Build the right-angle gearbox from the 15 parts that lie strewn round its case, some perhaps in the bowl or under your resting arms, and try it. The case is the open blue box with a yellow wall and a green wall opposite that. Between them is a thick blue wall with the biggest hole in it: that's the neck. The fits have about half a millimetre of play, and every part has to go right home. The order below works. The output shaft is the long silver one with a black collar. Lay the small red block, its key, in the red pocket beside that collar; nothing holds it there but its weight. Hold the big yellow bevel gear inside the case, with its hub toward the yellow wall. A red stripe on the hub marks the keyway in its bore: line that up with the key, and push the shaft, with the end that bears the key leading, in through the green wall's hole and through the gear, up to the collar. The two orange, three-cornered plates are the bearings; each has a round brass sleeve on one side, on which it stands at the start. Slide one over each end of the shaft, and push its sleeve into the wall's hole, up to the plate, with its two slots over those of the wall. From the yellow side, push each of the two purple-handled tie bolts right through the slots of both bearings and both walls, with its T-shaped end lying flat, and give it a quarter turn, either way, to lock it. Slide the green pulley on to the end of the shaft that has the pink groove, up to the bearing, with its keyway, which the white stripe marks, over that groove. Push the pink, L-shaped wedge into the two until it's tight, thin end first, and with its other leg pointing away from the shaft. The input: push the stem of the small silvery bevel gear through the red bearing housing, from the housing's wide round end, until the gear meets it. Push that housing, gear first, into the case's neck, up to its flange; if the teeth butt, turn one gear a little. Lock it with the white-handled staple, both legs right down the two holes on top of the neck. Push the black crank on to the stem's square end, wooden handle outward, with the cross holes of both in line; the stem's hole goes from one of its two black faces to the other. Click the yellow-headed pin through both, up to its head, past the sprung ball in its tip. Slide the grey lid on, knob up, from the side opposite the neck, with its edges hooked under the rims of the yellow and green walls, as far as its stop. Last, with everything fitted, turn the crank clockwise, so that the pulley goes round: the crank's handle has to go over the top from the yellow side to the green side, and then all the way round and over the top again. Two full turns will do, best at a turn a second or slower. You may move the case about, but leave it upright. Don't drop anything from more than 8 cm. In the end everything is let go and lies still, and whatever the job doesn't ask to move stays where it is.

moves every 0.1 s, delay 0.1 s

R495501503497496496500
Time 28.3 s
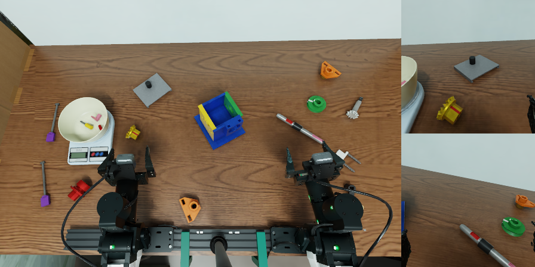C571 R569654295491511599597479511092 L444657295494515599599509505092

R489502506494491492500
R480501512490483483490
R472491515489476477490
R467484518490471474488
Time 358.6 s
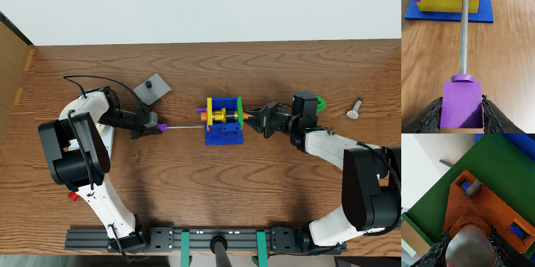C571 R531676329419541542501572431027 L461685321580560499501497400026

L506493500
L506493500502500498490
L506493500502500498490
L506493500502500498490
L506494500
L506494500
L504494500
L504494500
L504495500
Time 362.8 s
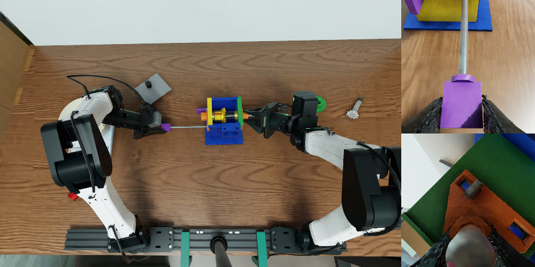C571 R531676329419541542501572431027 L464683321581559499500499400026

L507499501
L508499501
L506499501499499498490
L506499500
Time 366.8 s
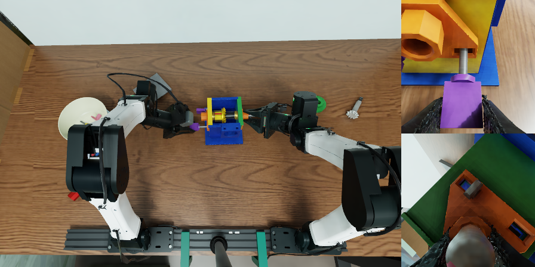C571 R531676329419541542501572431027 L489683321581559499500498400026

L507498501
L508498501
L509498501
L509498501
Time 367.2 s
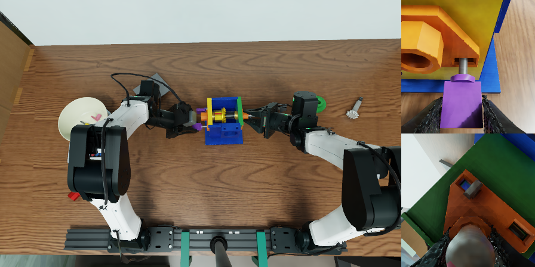C571 R531676329419541542501572431027 L492684321581559499500498400026

L507498501
L508498501
L508498501
L508498501
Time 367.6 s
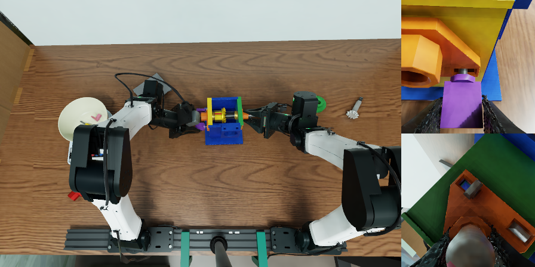C571 R531676329419541542501572431027 L494684321581559499500498400026

L507498501
L508498501
L509498501
L509498501
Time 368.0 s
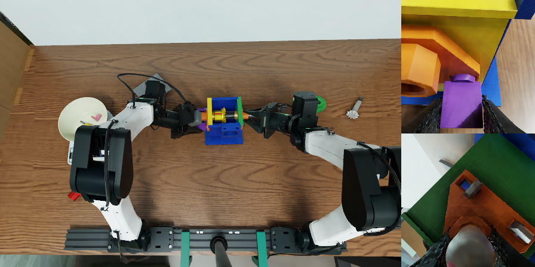C571 R531676329419541542501572431027 L495684321581559500502497400026

L500500500500500500490
hold
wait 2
L501500501506501500507
L501499502511502499500
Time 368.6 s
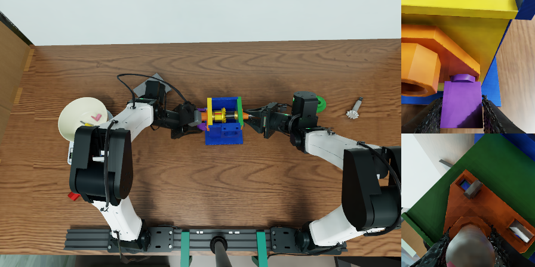C571 R531676329419541542501572431027 L495684321581559501502498400026

L502499503521504499500
L502499503528505499500
L502498502532506500500
L502498500533506500500
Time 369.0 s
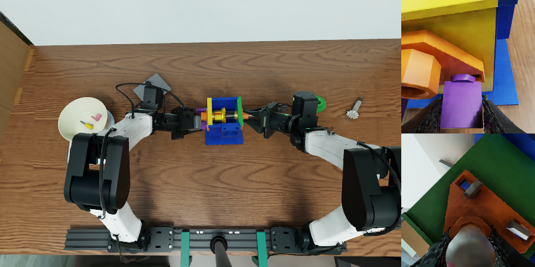C571 R531676329419541542501572431027 L495684323582556513500523403026

L502498500533507501500
L502499500533507501500
L502499501534508502500
L502499501534508502500
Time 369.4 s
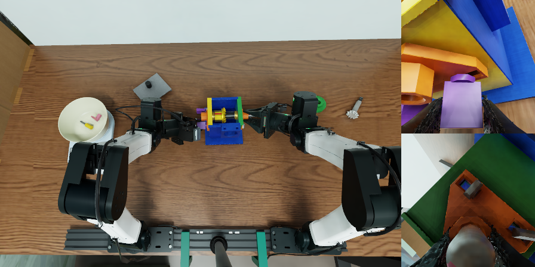C571 R531676329419541542501572431027 L495683323583546531495562421026

L502499501535508503500
L502500501536508503500
L503500501538508504500
L502500501539508506500
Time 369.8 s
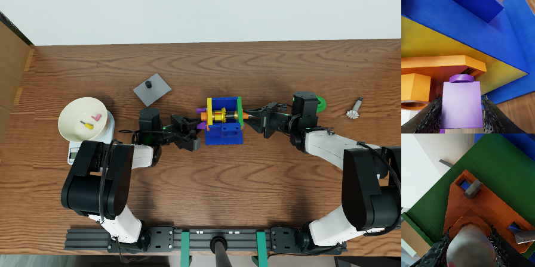C571 R531676329419541542501572431027 L495683323584536542492583445026

L502500502539507507500
L502500502540506508507
L502500502535505508500
L502501502530504508500
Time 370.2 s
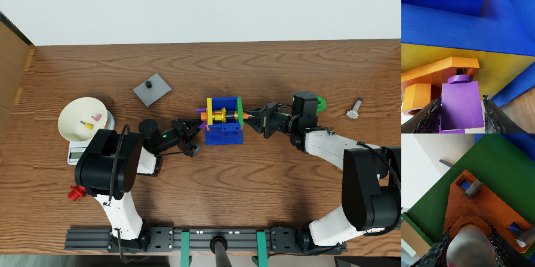C571 R531676329419541542501572431027 L495682323585521549488597479027

L502501502521503506500
L502501502514502505500
L502500502509502504500
L502500502508502504507
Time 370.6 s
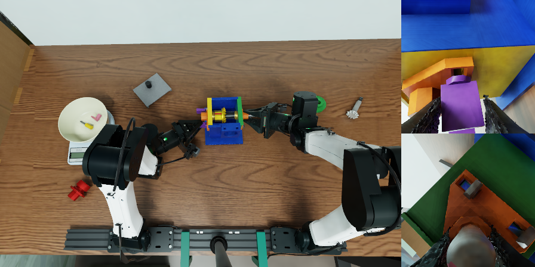C571 R531676329419541542501572431027 L495682323585516550485599494028

L502500502508502504500
L502500502508502503500
L502500502507502503500
L502500502507502503500
